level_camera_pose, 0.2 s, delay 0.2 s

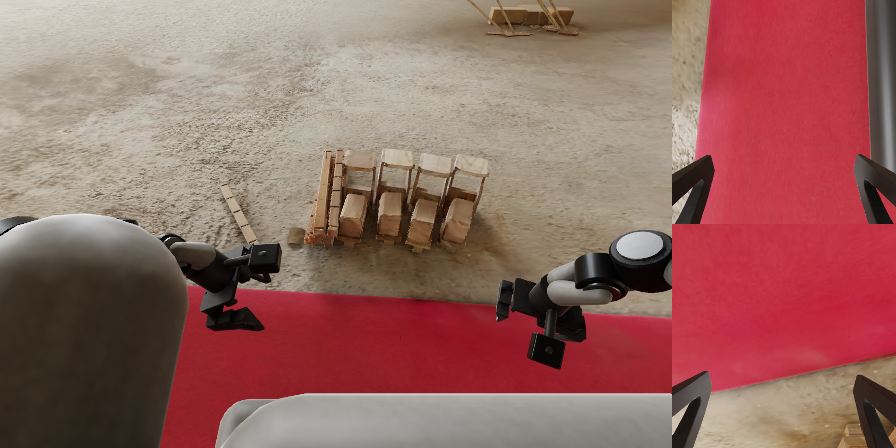R 358 581 303, 3 100 7, -92 0 39, 89. L -129 502 304, 53 85 2, 1 2 -100, 89. Base. Camera 740, 0 71 70, 100 0 0
R590645326503600507408500539089 L468625326553585502501502400089 B500500500

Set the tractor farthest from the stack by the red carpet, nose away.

L468625326552585502501502400089 B519500501
